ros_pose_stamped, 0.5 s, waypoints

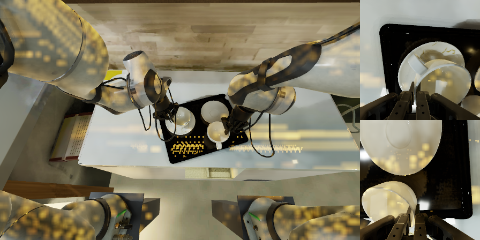R 345 -195 56, -29 21 -93, 3 -97 -23, 8. L 404 75 60, -16 -30 -94, 36 -90 23, 6. Camera 84 19 709, 44 2 -90, 2 -100 -1
right_pose: {position: {x: 0.3449, y: -0.1951, z: 0.0559}, orientation: {x: -0.983, y: -0.034, z: 0.142, w: 0.114}}
right_gripper: {position: 0.0083}
left_pose: {position: {x: 0.4039, y: 0.0755, z: 0.0604}, orientation: {x: 0.970, y: 0.172, z: -0.108, w: 0.136}}
left_gripper: {position: 0.0058}

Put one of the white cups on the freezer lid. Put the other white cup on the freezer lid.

right_pose: {position: {x: 0.3450, y: -0.1952, z: 0.0884}, orientation: {x: -0.984, y: -0.033, z: 0.134, w: 0.112}}
right_gripper: {position: 0.0000}
left_pose: {position: {x: 0.4013, y: 0.0782, z: 0.1083}, orientation: {x: 0.970, y: 0.169, z: -0.108, w: 0.138}}
left_gripper: {position: 0.0003}
